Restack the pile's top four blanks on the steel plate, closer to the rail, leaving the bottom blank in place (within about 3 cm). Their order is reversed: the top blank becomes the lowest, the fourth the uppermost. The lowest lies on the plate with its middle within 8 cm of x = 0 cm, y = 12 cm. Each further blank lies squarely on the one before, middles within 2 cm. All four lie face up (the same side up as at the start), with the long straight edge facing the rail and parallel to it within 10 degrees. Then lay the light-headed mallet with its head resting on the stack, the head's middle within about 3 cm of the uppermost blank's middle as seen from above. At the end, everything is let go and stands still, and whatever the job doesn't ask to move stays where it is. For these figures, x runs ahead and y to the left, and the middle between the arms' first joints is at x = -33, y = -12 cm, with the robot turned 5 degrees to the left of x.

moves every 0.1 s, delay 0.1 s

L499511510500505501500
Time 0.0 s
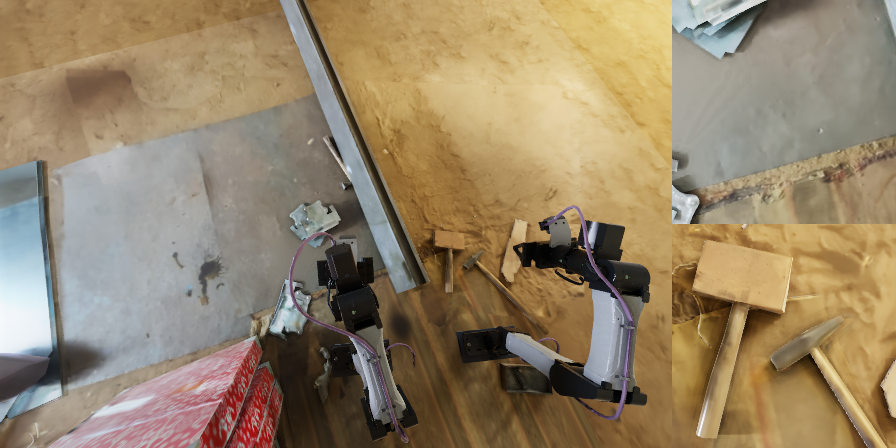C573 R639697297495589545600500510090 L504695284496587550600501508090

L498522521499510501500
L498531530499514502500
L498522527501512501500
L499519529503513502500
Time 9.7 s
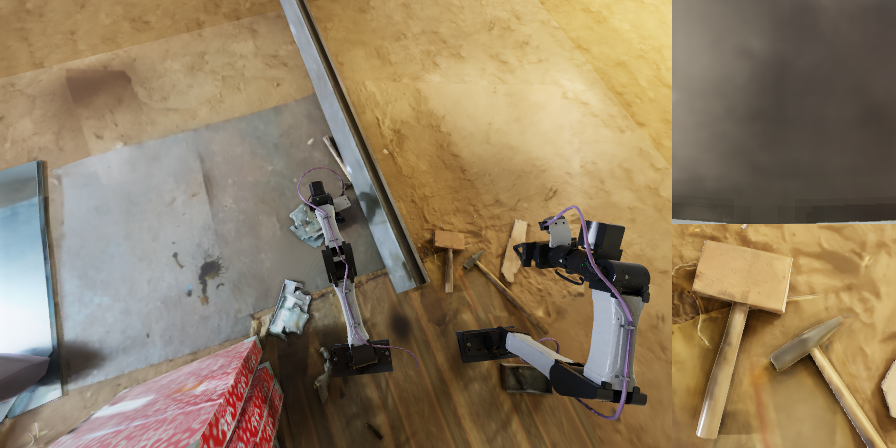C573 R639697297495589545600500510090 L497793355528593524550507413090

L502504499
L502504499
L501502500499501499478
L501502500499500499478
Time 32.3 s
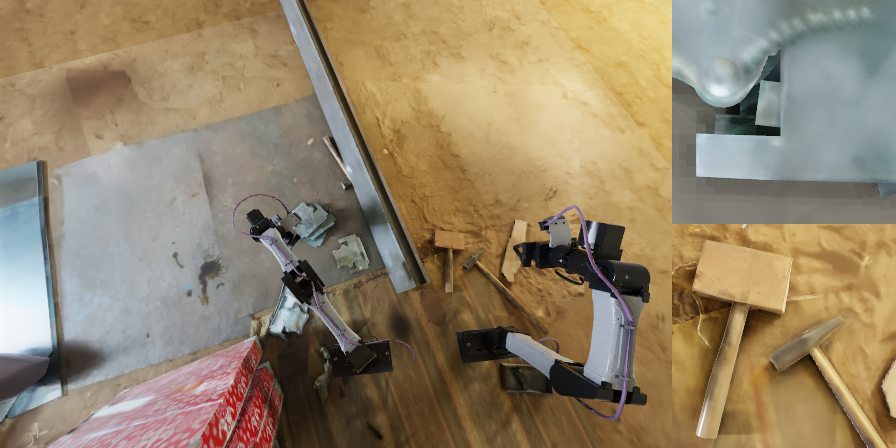C573 R639697297495589545600500510090 L451788333534588534572499430088

L509521500498499495500
L507515500499499496500
L507510501500499497500
L507508501500499497500
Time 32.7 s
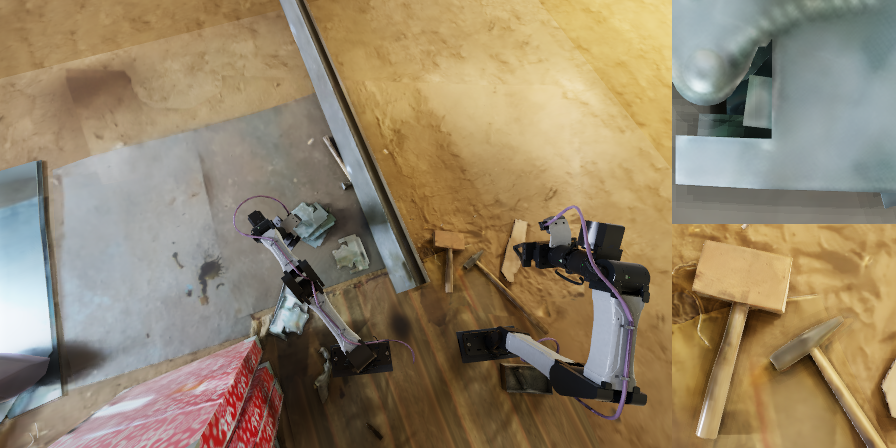C573 R639697297495589545600500510090 L452792332535588533572497431088

L507507500499499497500
L505500503
L504500503
L503500503
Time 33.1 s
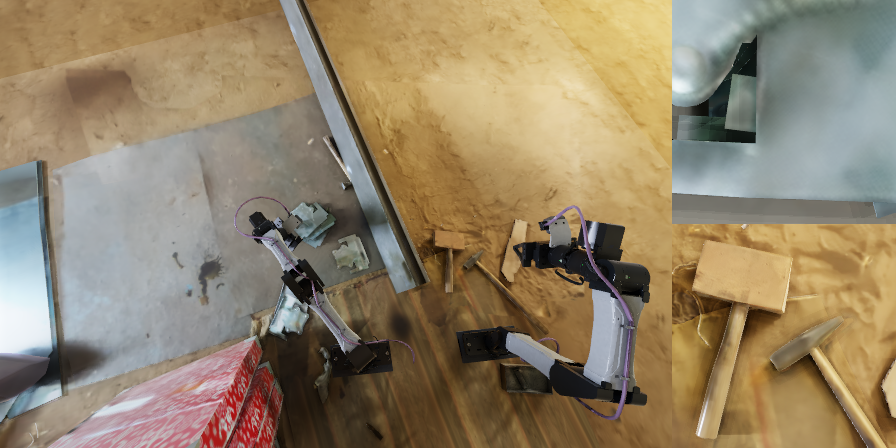C573 R639697297495589545600500510090 L453794332536587532573495431088

L502500502
hold
L500503499
L500503498
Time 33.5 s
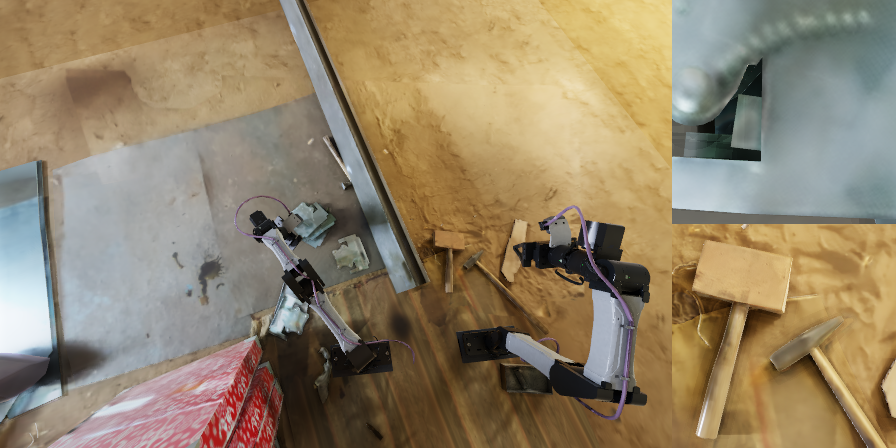C573 R639697297495589545600500510090 L453793333537587533573496432088

L500503498
L502506496
L502506496
L503506495
L504506493
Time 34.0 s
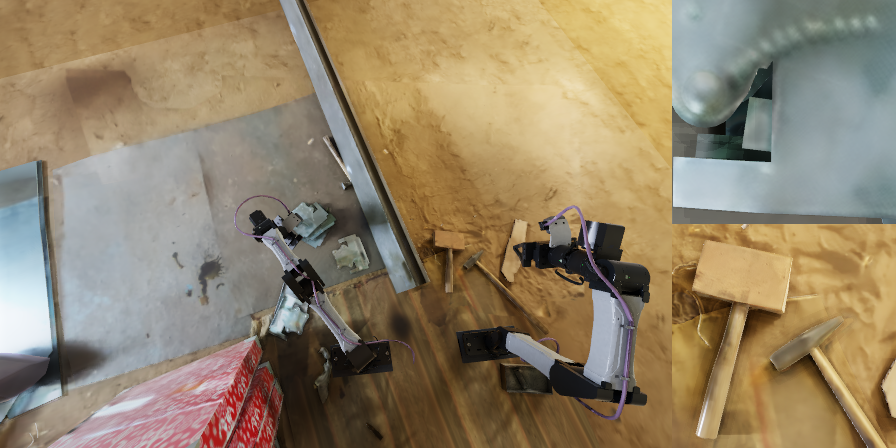C573 R639697297495589545600500510090 L453792333536587534573496432088

L503505494
L499496499
L493486506503500502500
L493486506503500502500
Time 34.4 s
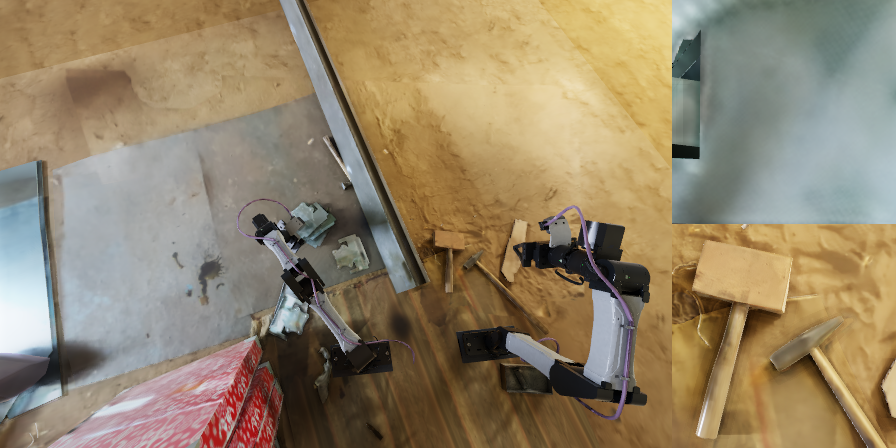C573 R639697297495589545600500510090 L456797330539587530573491432088

L494486506503500502500
L497492502
L498495500
L499495500
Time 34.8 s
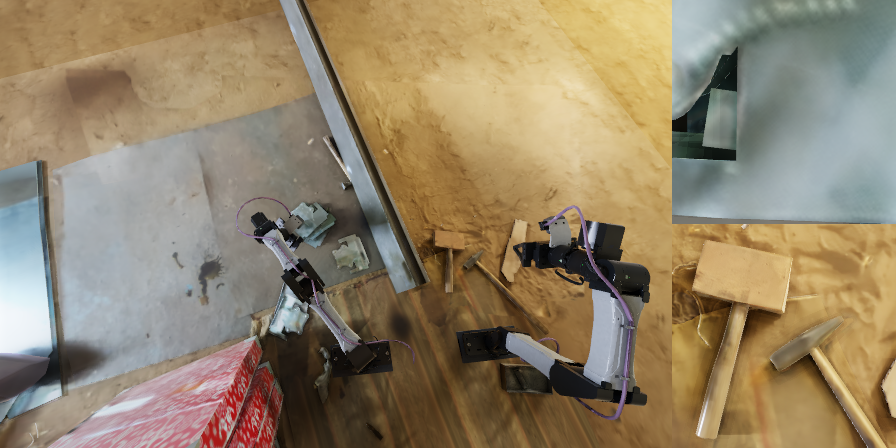C573 R639697297495589545600500510090 L455795331538587532573493432088

L499495501
L500495501
L499495501
L499495501
L499496501
L499495502
L499496502
L499496502
L498496502
L498496502
L499495504
L499494506
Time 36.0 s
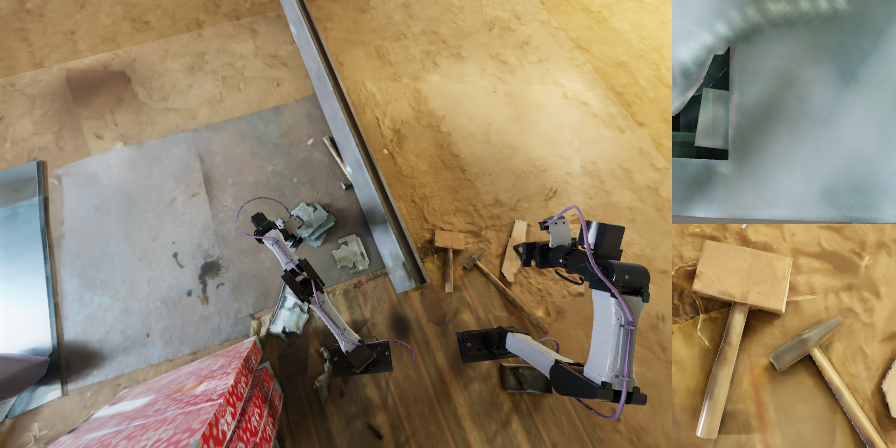C573 R639697297495589545600500510090 L455795331539587531573492432088

L499495506
L499499503
L504509498
L506515494497500498500
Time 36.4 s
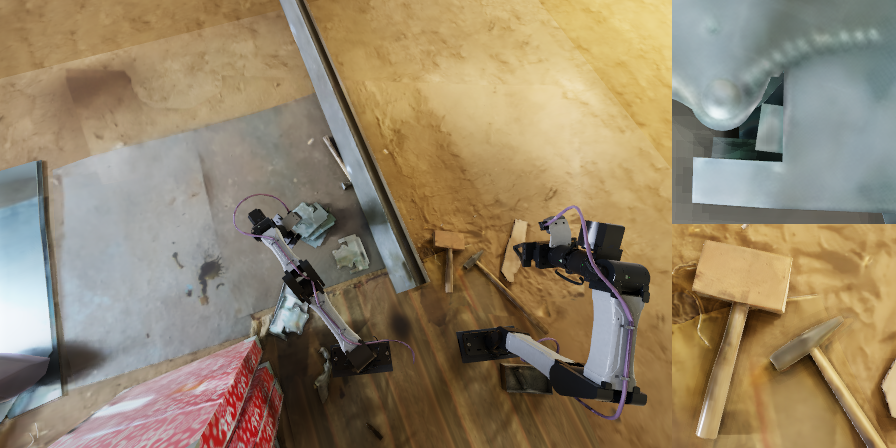C573 R639697297495589545600500510090 L453789334536587535573497432088

L506515495497500498500
L505514495497500498500
L502508499
L502507500
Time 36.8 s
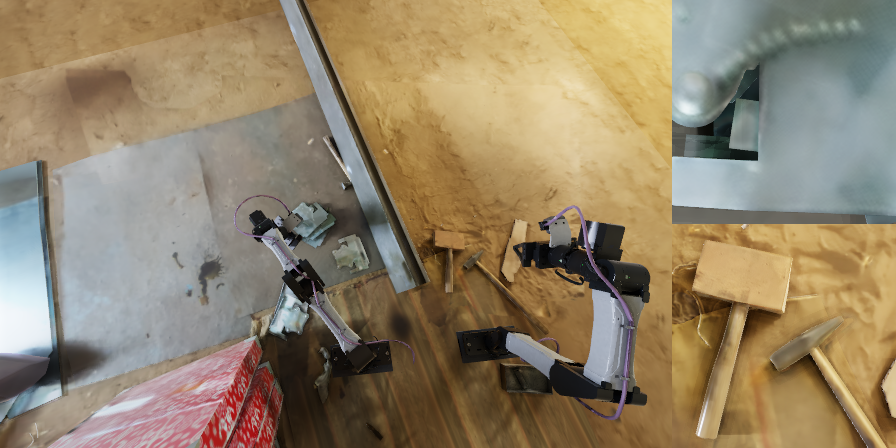C573 R639697297495589545600500510090 L454791333537587533573495432088

L501507500
L502508499
L502509497
L503509495
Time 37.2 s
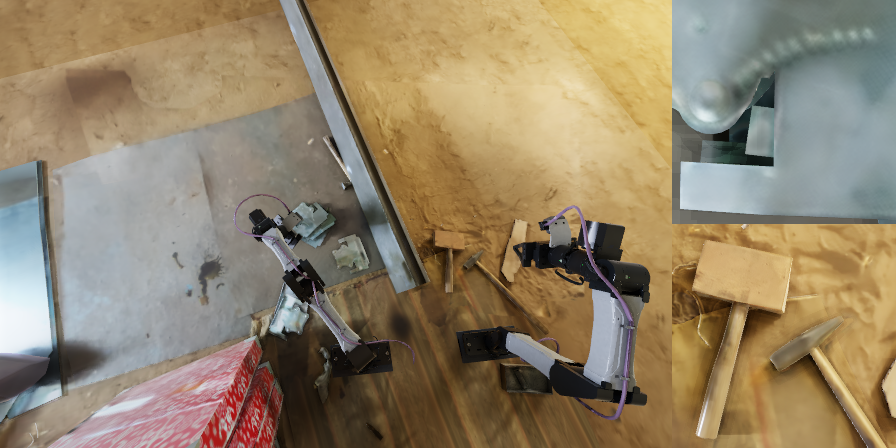C573 R639697297495589545600500510090 L453791334537587534573496431088

L502507496
L501504497
L501503498
hold
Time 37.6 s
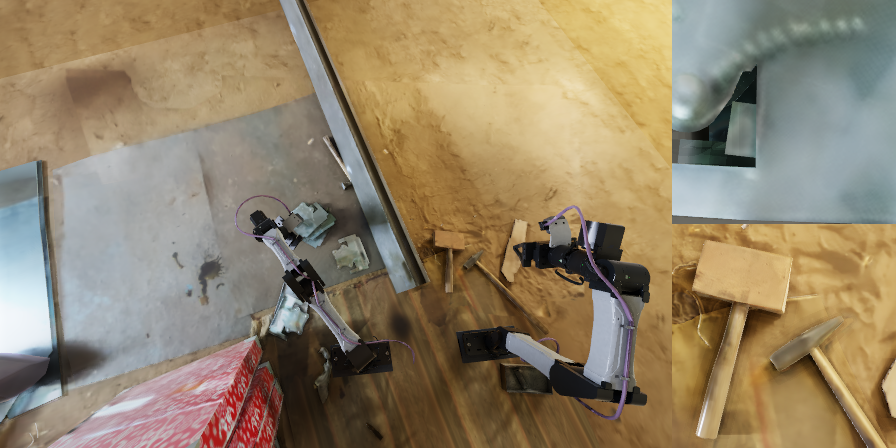C573 R639697297495589545600500510090 L454793333538587533573494431088

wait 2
L501502501
L502505502
L503507503
L503509504
L503510504
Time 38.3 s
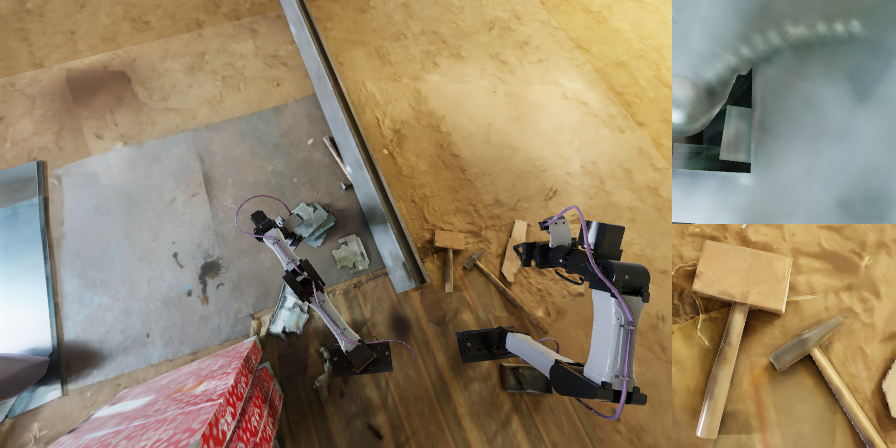C573 R639697297495589545600500510090 L455793333538587532573494432088

L503511504
L502510504
L502509505
L501508504
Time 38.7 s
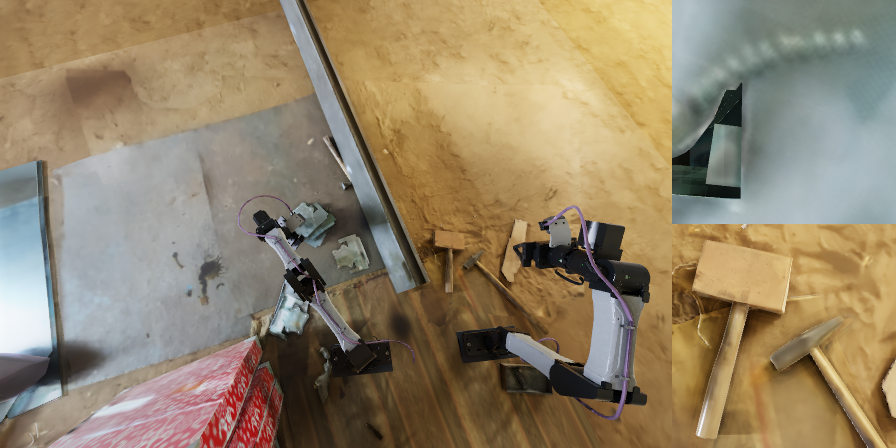C573 R639697297495589545600500510090 L456796334538587532573493432088

L501507503
L500506502
L499504502
L499502502
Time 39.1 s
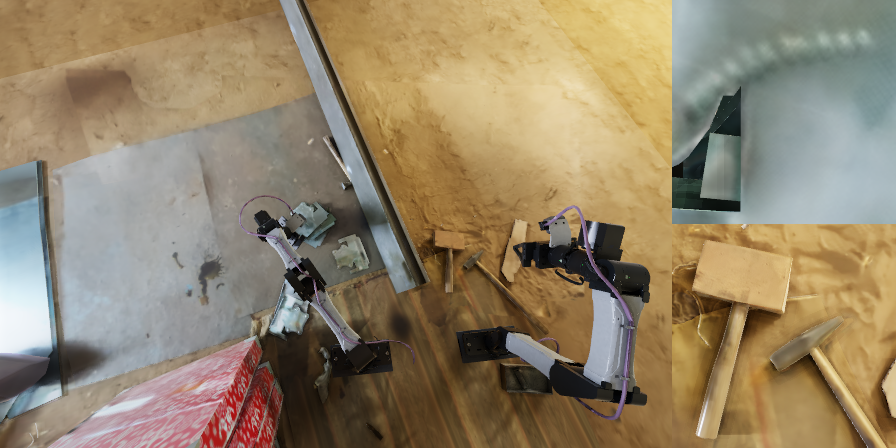C573 R639697297495589545600500510090 L457797334538587532573493432088

L498501503
L498501502
L498500502
L498500502
L499500502
hold
L500500501500500501479
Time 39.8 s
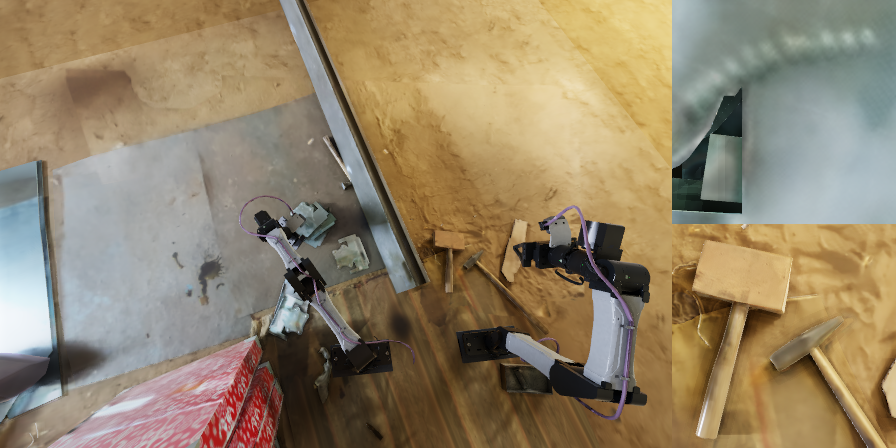C573 R639697297495589545600500510090 L457798334538587532573493432088

L500500501500500501479
L500500500500500500486
L500500499500500500487
L500500499500500500487
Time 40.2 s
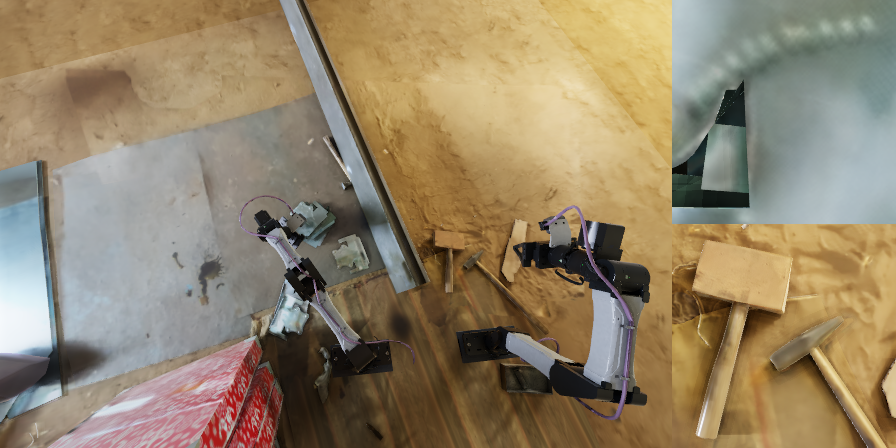C573 R639697297495589545600500510090 L456798335538587532573494432082

hold
hold
hold
hold
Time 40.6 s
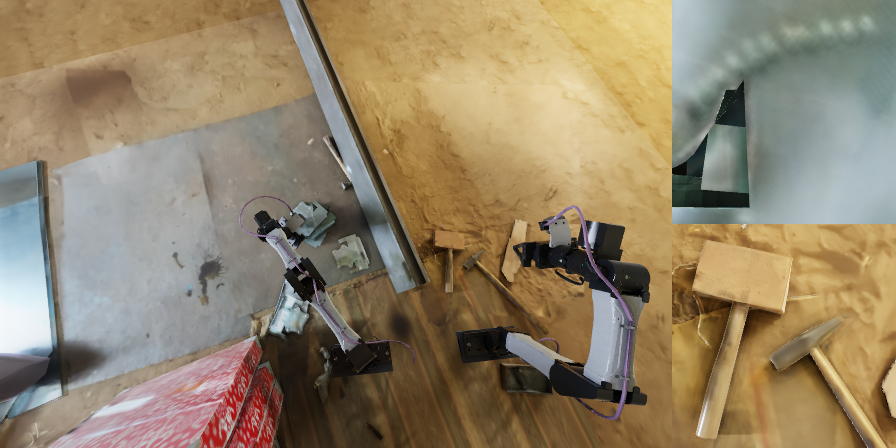C573 R639697297495589545600500510090 L456798335538586533573494432082

L500495498
L501491497
L501486497
L501481496
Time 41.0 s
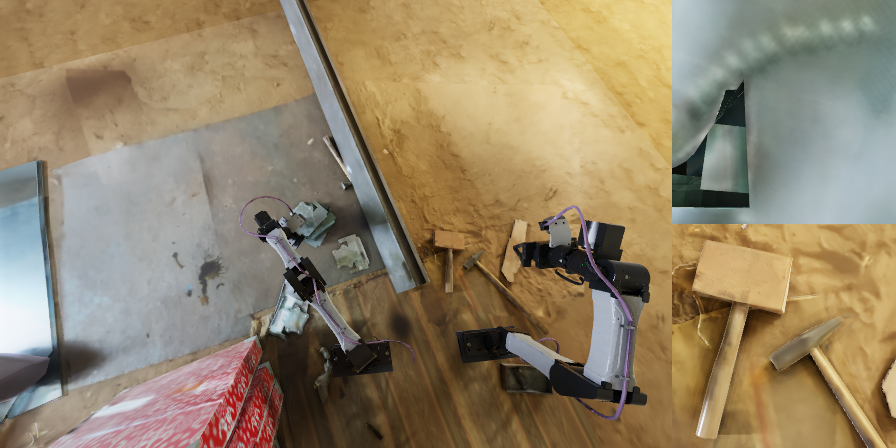C573 R639697297495589545600500510090 L457798334538586533573494432082

L501482497
L500482499
L498482502
L498483502
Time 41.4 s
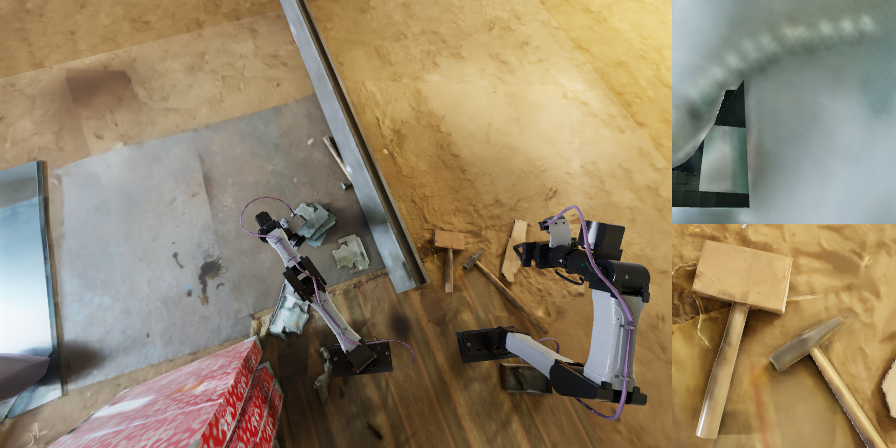C573 R639697297495589545600500510090 L458798333538587532573493432082

L498483502
L498483502
L498483502
L498485503
L498489503
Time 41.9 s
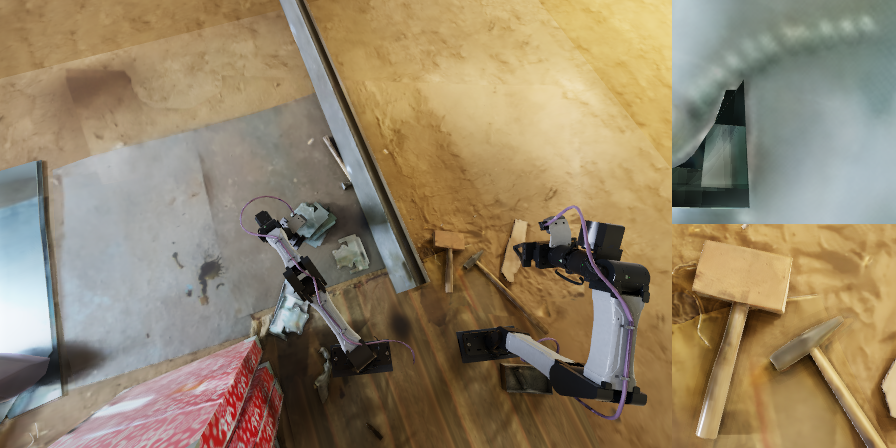C573 R639697297495589545600500510090 L457796333538587531573493432082

L498494502
L499498502
L498498502
L498498503
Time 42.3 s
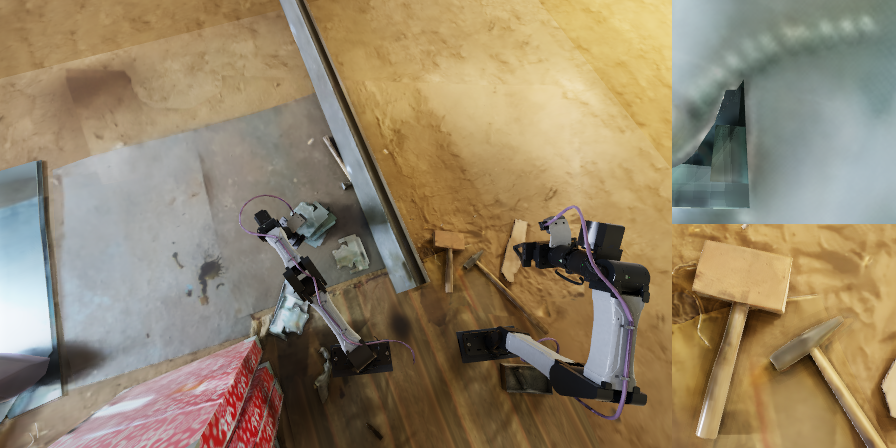C573 R639697297495589545600500510090 L457794333538587531573493432082

L499498503
L500499502
L501502500
L501502500
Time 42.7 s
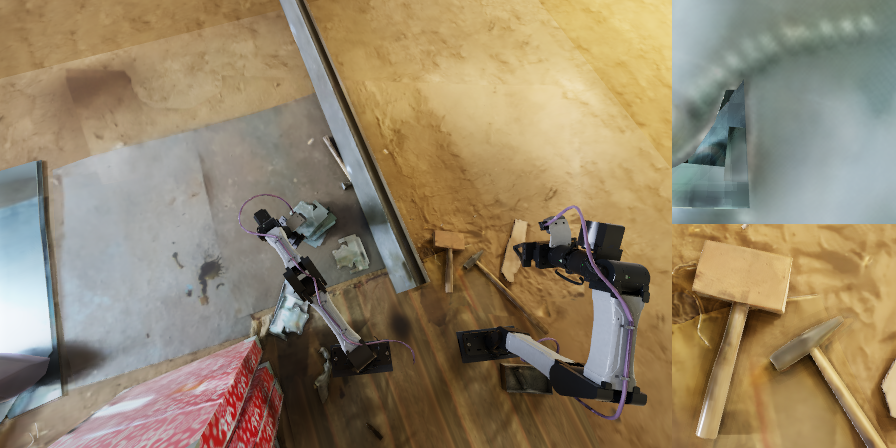C573 R639697297495589545600500510090 L457793334537587532573494432082

L501502500
L501502500
L501502500
L501503500
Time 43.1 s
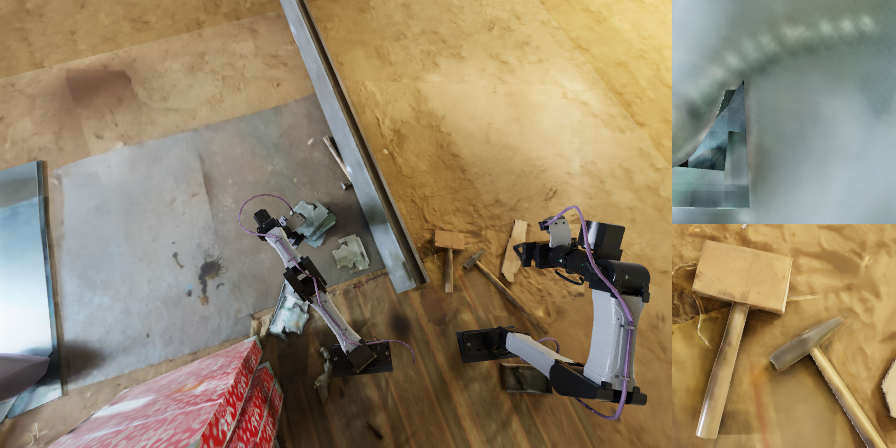C573 R639697297495589545600500510090 L457793334538587532573494432082

L501503500
L501503499
L501503498
L501503498
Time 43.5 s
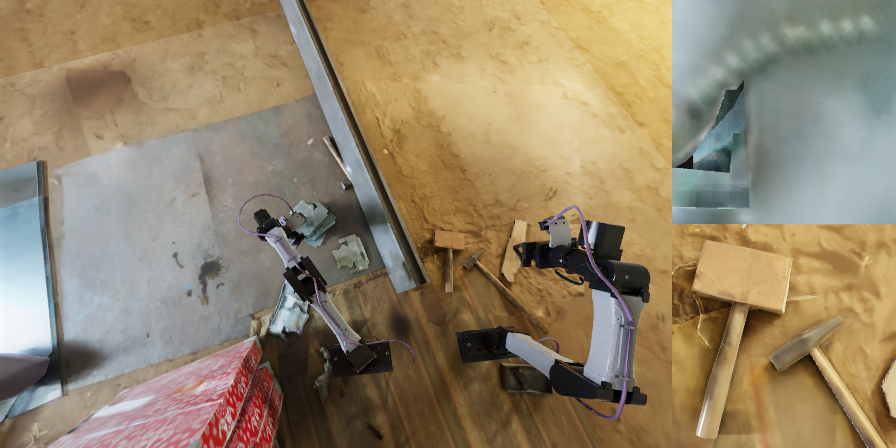C573 R639697297495589545600500510090 L457793334537587533573495432082

hold
hold
hold
L501485499
L502471498
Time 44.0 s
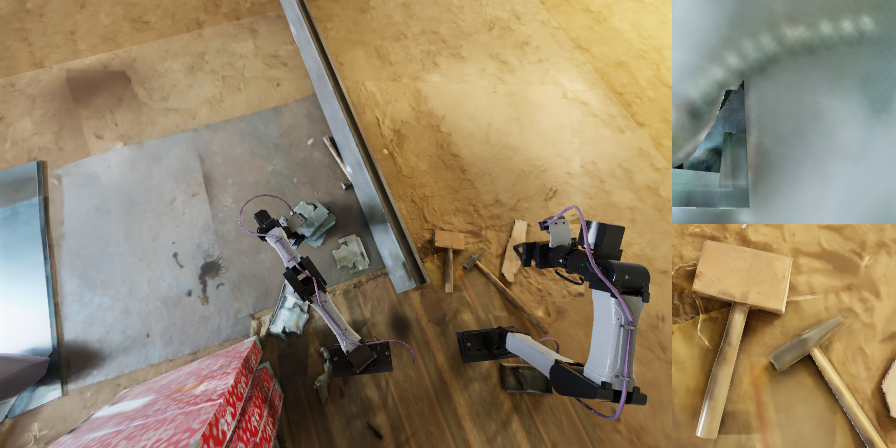C573 R639697297495589545600500510090 L457794334538587532573494432082

L513465491500495501490
L522462486500489502490
L517471491501489503490
L514481501504486507490
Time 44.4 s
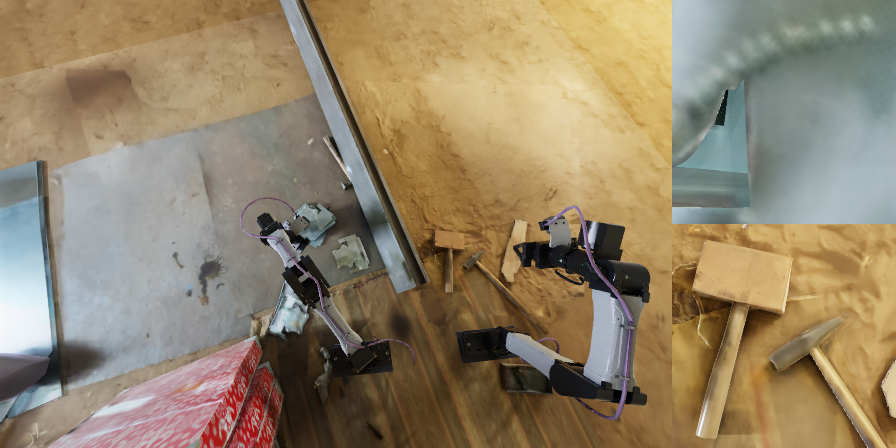C573 R639697297495589545600500510090 L464786326540587530575488435081

L516495501504483508490
L523504489500481505490
L522501491501480506490
L518496498504478509490
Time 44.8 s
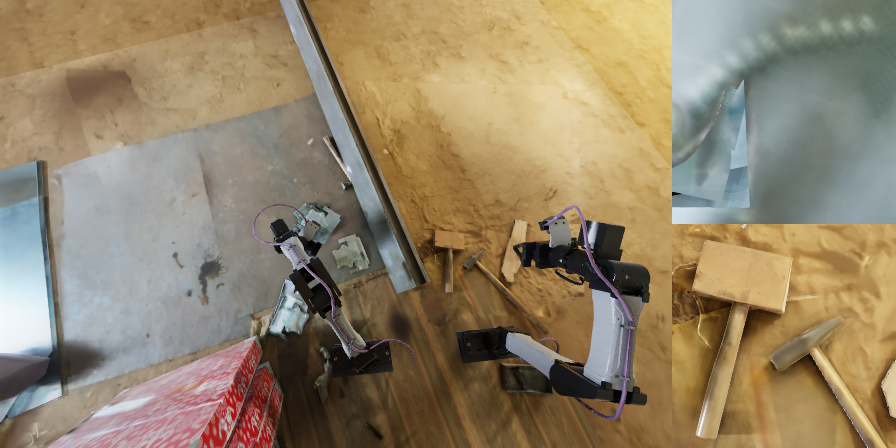C573 R639697297495589545600500510090 L475785320535588533583488445081

L515494498504478509490
L516494498504477509490
L516495498504477509490
L515496495503477508490
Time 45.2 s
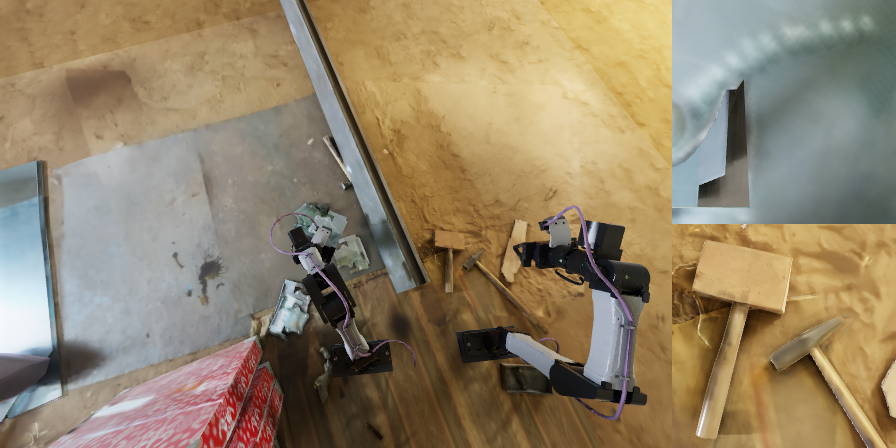C573 R639697297495589545600500510090 L487784314525589537591491460081

L517496495503476508490
L517496495504475508490
L516496495504476508490
L517495494504475508490
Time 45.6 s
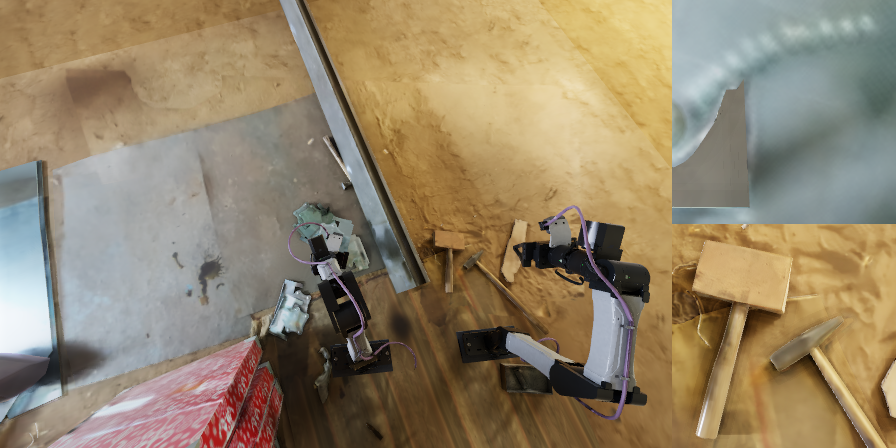C573 R639697297495589545600500510090 L498785307516591539597494476081

L516495495504474508490
L515495495504474507490
L516495494504474507490
L517495492505473507490
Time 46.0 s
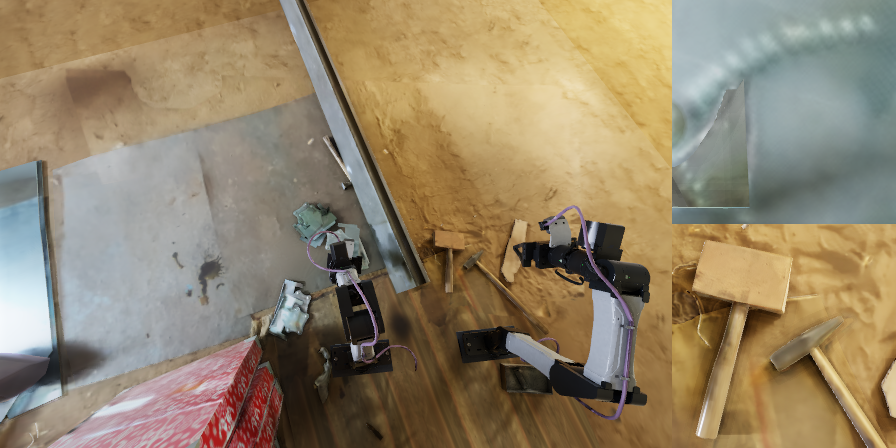C573 R639697297495589545600500510090 L510785301505592539600497494081

L516495491505473507490
L516496491505472507490
L513496493505471507490
L510497494505472507490
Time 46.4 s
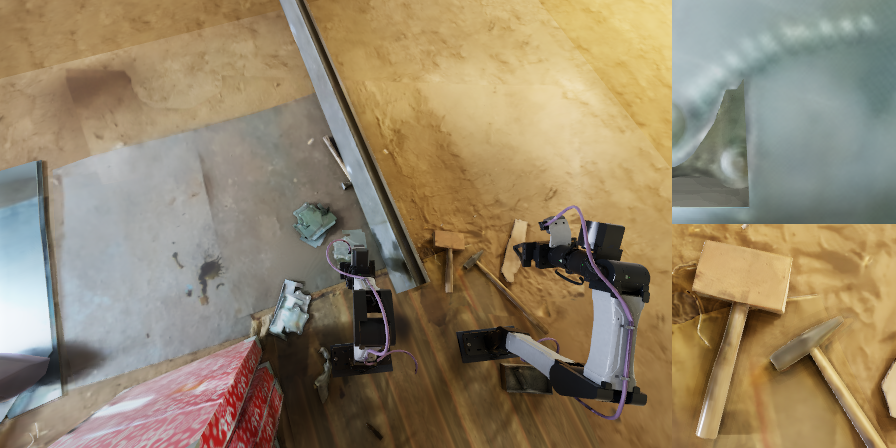C573 R639697297495589545600500510090 L520786295496592538600500509081

L504502496505477507490
L496507498504481506490
L492510498504485506490
L492512499503488506490
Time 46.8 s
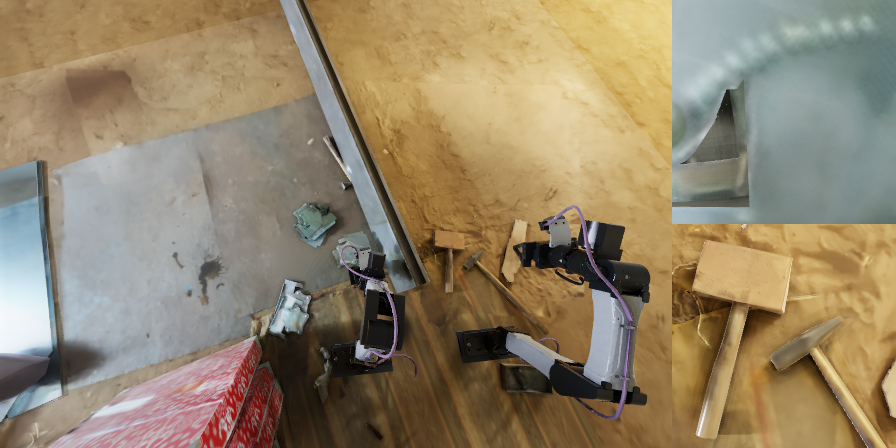C573 R639697297495589545600500510090 L526786293489592538597501524081

L492509500503491506490
L491508503503493506490
L490508504503494506490
L489511503503495506490
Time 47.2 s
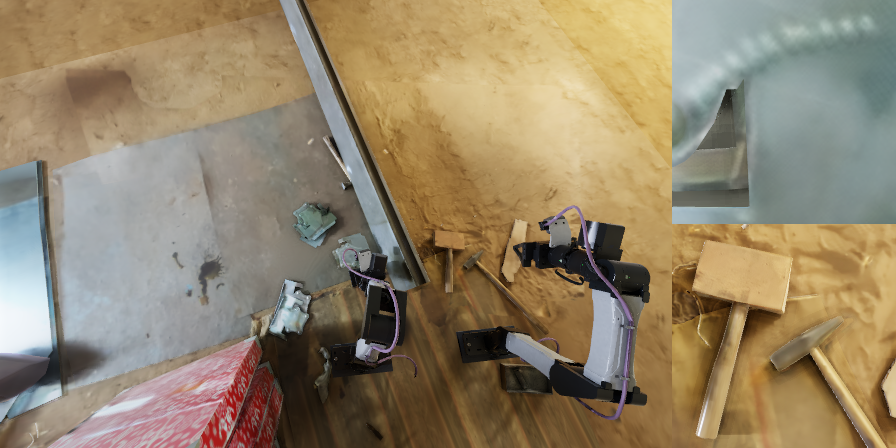C573 R639697297495589545600500510090 L527789292487592538596502528081

L490512503503495506490
L490511504503495506490
L490507504503496506490
L490504504503496506490
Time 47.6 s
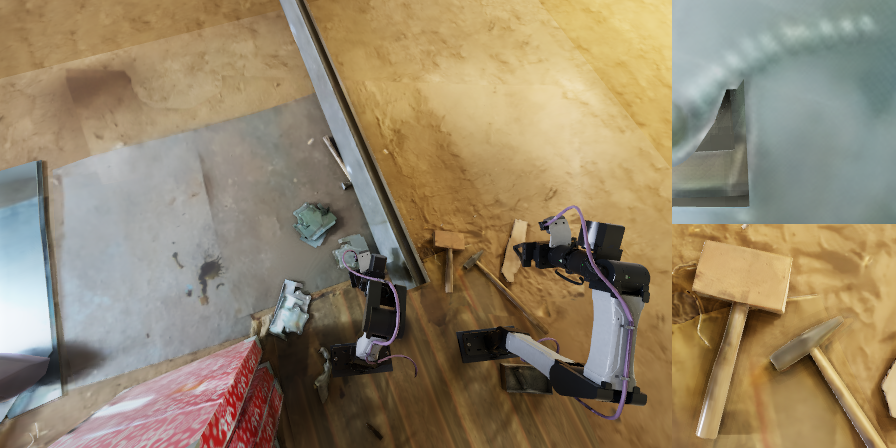C573 R639697297495589545600500510090 L526792291487592537596502529081

L491502504503496506490
L490502503503496506490
L490502502502496506490
L490503502502496506490
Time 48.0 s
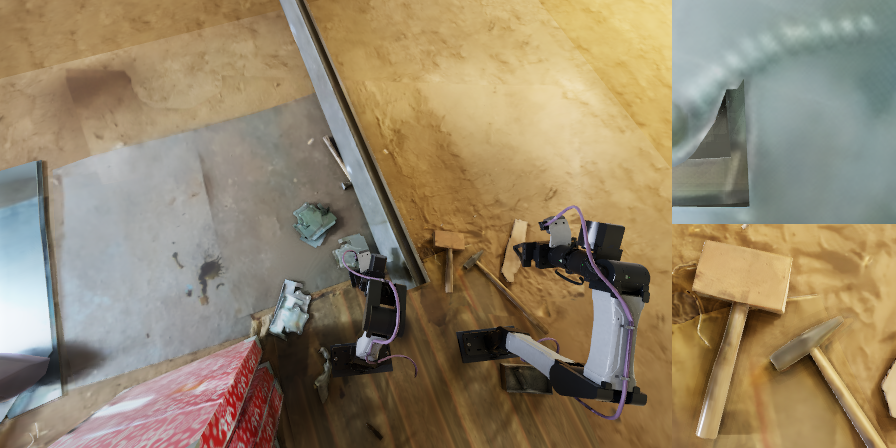C573 R639697297495589545600500510090 L526792292486591539596502529081

L491502501501496505490
L493501501501497504490
L496499502501498503490
L498499502
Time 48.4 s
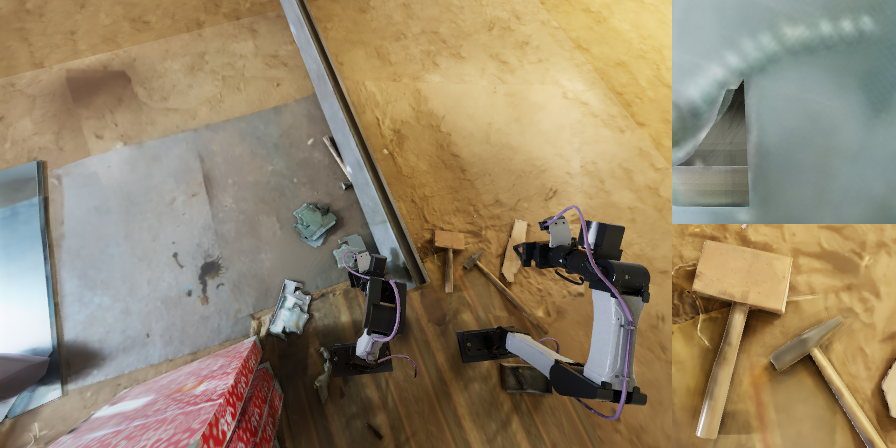C573 R639697297495589545600500510090 L524793292482590539595506532081

hold
hold
hold
hold
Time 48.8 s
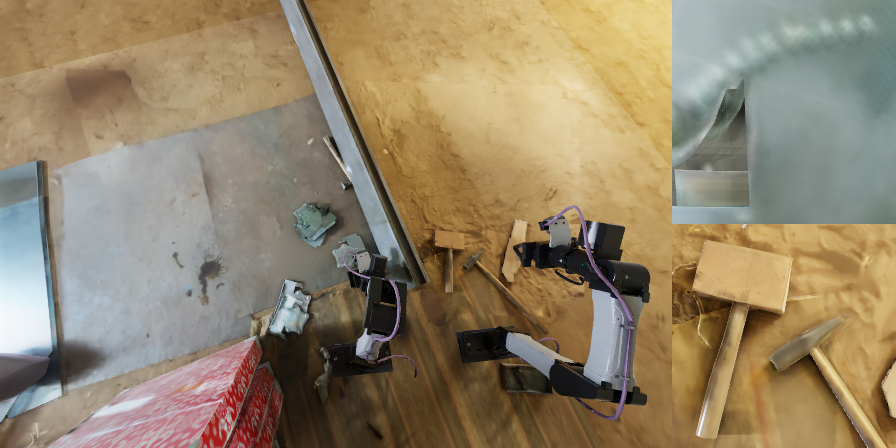C573 R639697297495589545600500510090 L524793292480590539594507533081

L500503502
L500506502
L500505502
L499505504502500499490
L499504506503500499490
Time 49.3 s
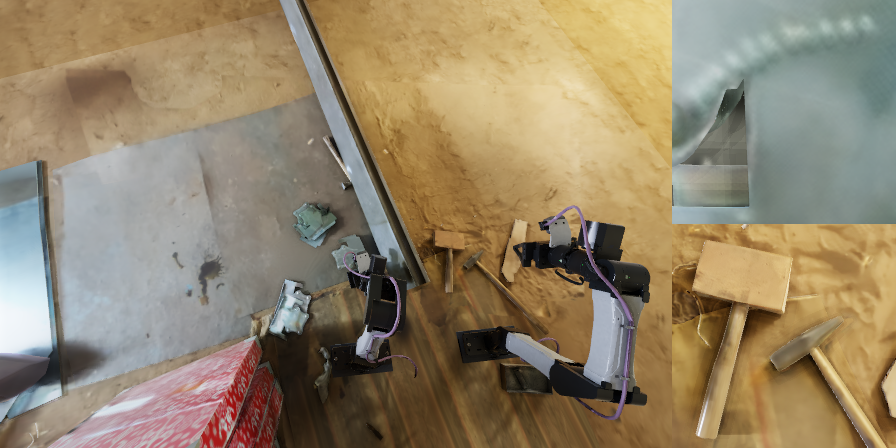C573 R639697297495589545600500510090 L524795292480590538594508533081

L500503506
L500504504
L499503504
L499503504
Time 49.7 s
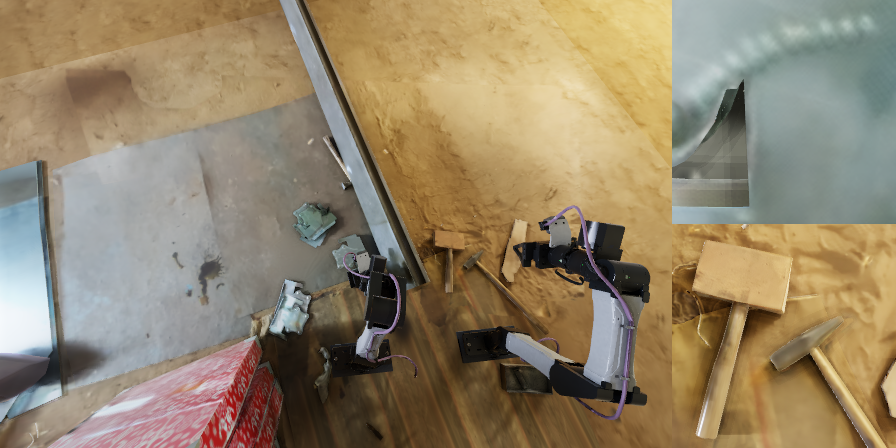C573 R639697297495589545600500510090 L524796292480590539594507533081

L499502504
L499500504
L499499504
L499499504
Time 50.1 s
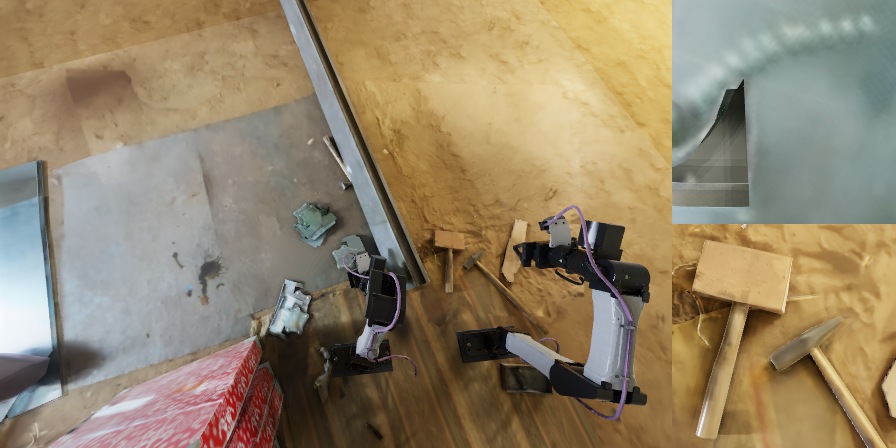C573 R639697297495589545600500510090 L524797292480590539594507533081

L499499503
L499499503501501500514
L500500502501501500508
L500500501500501500507
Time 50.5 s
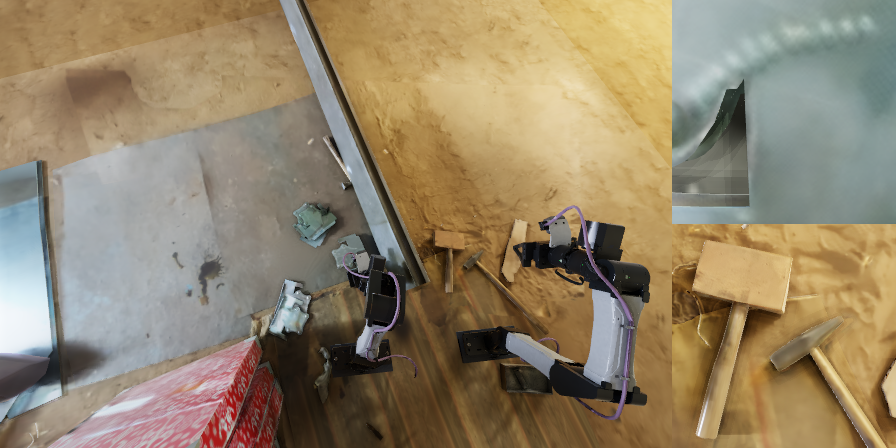C573 R639697297495589545600500510090 L524797293480589540594506533085

hold
L500502498
L501502497
L501502497
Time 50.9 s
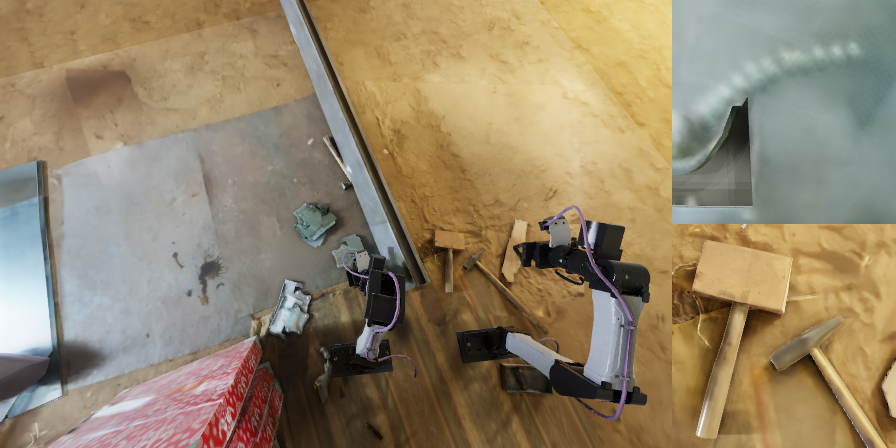C573 R639697297495589545600500510090 L523797294480589541594506533088

L501501498
L501501498
L501501498
L501501498
L501501498
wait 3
L501496494
L503492489
L502476488
L502460492
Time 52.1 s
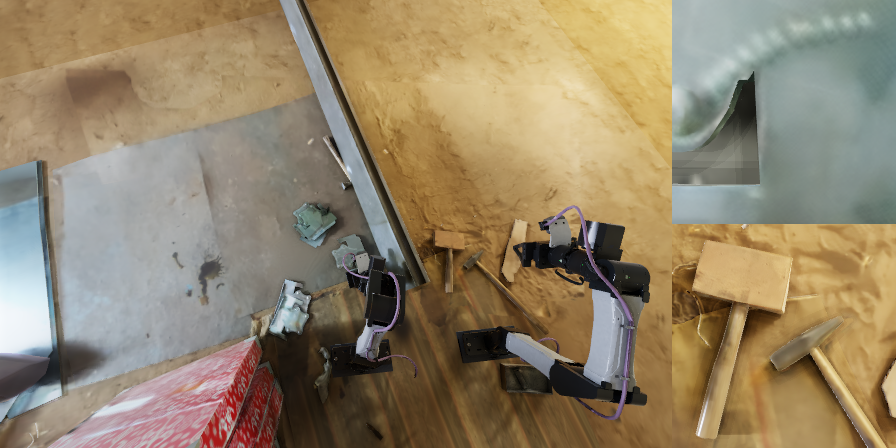C573 R639697297495589545600500510090 L524797291480590539594507532088

L496457511502497500500
L489466523501494501500
L485480524497493501500
L480487527496492502460
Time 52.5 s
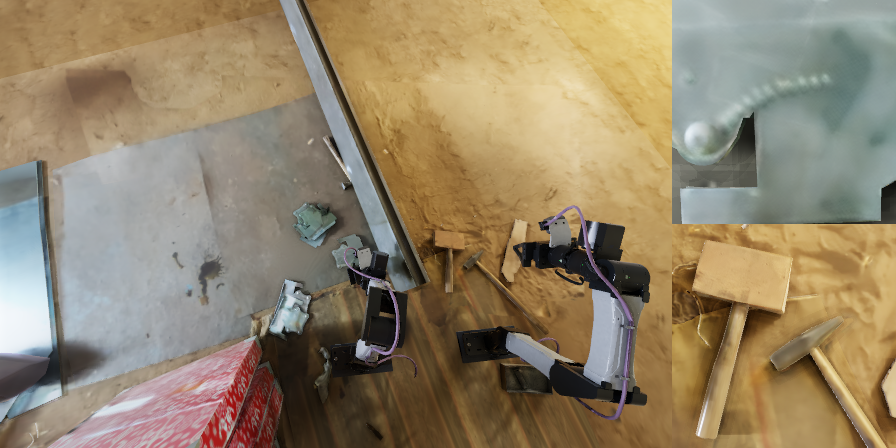C573 R639697297495589545600500510090 L524785297480589542594505533088

L479492528495492502460
L479495531495492502470
L484497520496494502491
L484496521497494502495
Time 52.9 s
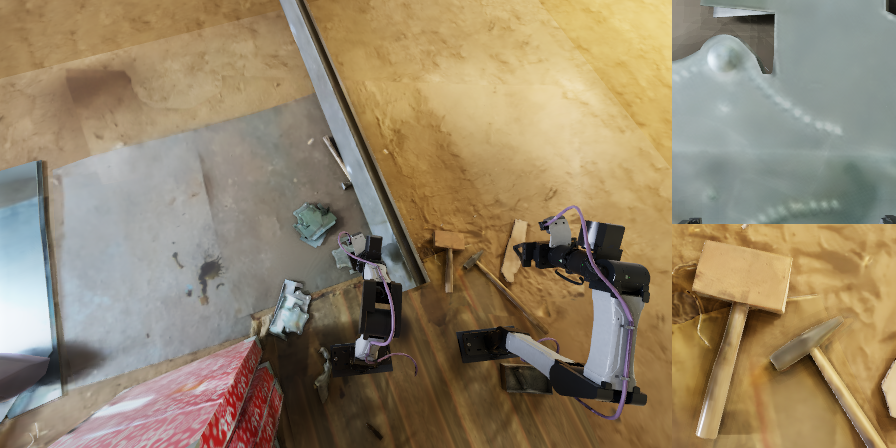C573 R639697297495589545600500510090 L519781309477589539591506540044

L482496523496493502500
L478494533497491502500
L481493525498492502500
L482493523498492502500
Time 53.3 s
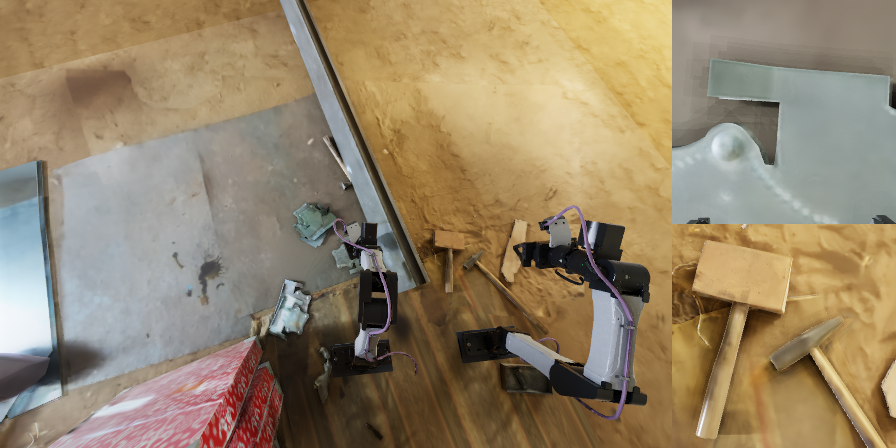C573 R639697297495589545600500510090 L514780319475590536589507545041

L481495523496492502500
L478494532497491503500
L480494523498492503500
L480494521497491503500
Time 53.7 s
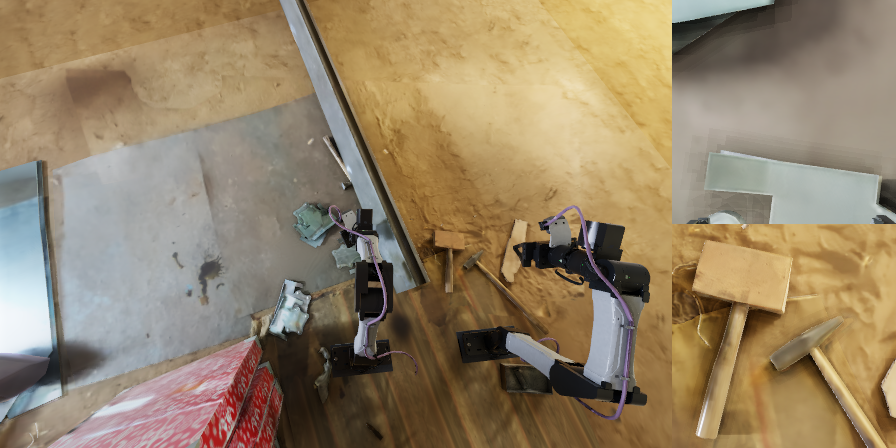C573 R639697297495589545600500510090 L510778330473590534587508550041

L480495522496491503500
L477494532497490503500
L480495521497491502500
L480496518496491502500
